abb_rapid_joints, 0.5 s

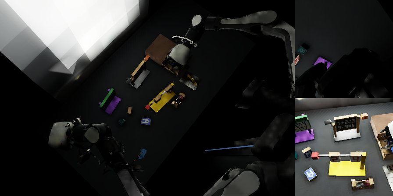R joints -30 -77 103 -99 71 -18, 448 -167 23, -34 -1 -94, -3 100 1, 45, tips -48 -106 67, -48 -36 73, -30 -74 2, -42 -74 -12, -52 -71 -29. L joints 8 -43 79 62 56 -4, 520 443 206, 14 -14 -98, 70 71 0, 58, tips 8 -111 80, 9 -28 81, 18 -73 14, 36 -72 6, 55 -70 -2. Camera 239 317 1011, 19 -21 -96, -76 -65 0
T_ROB_R: MoveAbsJ [-29.7,-76.9,103.3,-98.6,71.4,-18.0], vmax, fine, tool0;
T_ROB_R: g_MoveTo 44.5;
T_ROB_R: Set_thumb [-47.6,-106.4,67.0];
T_ROB_R: Set_index [-47.7,-36.0,72.8];
T_ROB_R: Set_middle [-29.9,-74.4,2.2];
T_ROB_R: Set_ring [-41.6,-73.6,-11.5];
T_ROB_R: Set_little [-52.2,-71.3,-29.4];
T_ROB_L: MoveAbsJ [8.1,-43.0,79.3,61.6,56.0,-3.9], vmax, fine, tool0;
T_ROB_L: g_MoveTo 58.1;
T_ROB_L: Set_thumb [8.0,-111.1,79.8];
T_ROB_L: Set_index [9.1,-27.5,81.5];
T_ROB_L: Set_middle [18.4,-73.0,14.5];
T_ROB_L: Set_ring [36.4,-72.3,5.6];
T_ROB_L: Set_little [55.3,-70.4,-1.8];

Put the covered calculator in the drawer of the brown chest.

T_ROB_R: MoveAbsJ [-29.6,-76.5,102.8,-98.6,71.3,-17.8], vmax, fine, tool0;
T_ROB_R: g_MoveTo 56.1;
T_ROB_R: Set_thumb [-47.6,-106.5,67.1];
T_ROB_L: g_MoveTo 63.9;
T_ROB_L: Set_thumb [8.1,-110.5,79.8];
T_ROB_L: Set_index [9.2,-28.0,81.4];
